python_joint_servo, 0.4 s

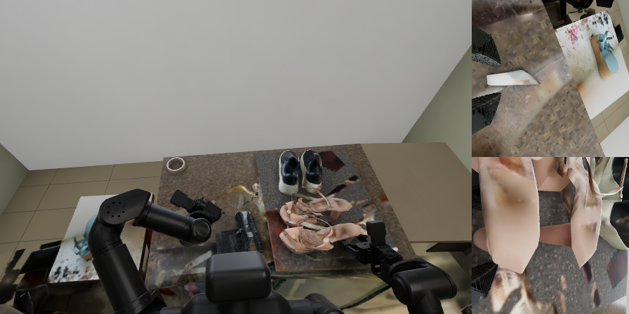R joints 59 -42 -86 -142 -91 69 -2, 300 -464 65, 70 4 -71, 7 -100 1, 63. L joints 57 152 54 -137 175 -77 90, 401 206 53, 23 49 -84, 91 -42 1, 37. Camera -79 -5 1009, 66 -2 -75, -5 -100 -1
right.servo_j([1.026, -0.741, -1.500, -2.471, -1.583, 1.199, -0.034])
right.gripper.move(0.063)
left.servo_j([0.987, 2.646, 0.937, -2.386, 3.047, -1.348, 1.570])
left.gripper.move(0.037)

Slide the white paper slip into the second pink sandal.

right.servo_j([1.134, -0.622, -1.837, -2.515, -1.680, 1.283, 0.149])
right.gripper.move(0.064)
left.servo_j([1.087, 2.695, 0.926, -2.303, 3.049, -1.435, 1.552])
left.gripper.move(0.038)
